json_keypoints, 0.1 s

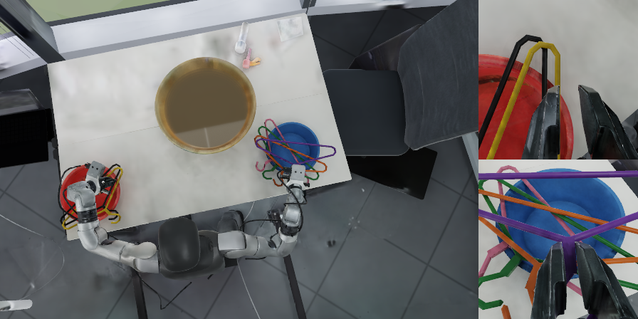R 225 -422 146, 77 -25 -59, -30 -95 0, 10. L 315 267 140, 29 -43 -85, -52 -82 24, 16. Camera 25 -171 1478, 20 -4 -98, -20 -98 0
{"right": {"points": [132.2, -392.2, 216.3, 229.2, -407.4, 145.7, 220.0, -436.3, 145.7]}, "left": {"points": [280.1, 318.5, 242.9, 305.8, 252.3, 144.6, 324.3, 281.6, 136.1]}}

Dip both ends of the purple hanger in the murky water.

{"right": {"points": [133.5, -391.3, 218.0, 229.9, -411.3, 148.7, 223.8, -430.3, 148.6]}, "left": {"points": [279.5, 320.0, 244.3, 304.5, 254.9, 144.9, 323.5, 285.5, 136.5]}}
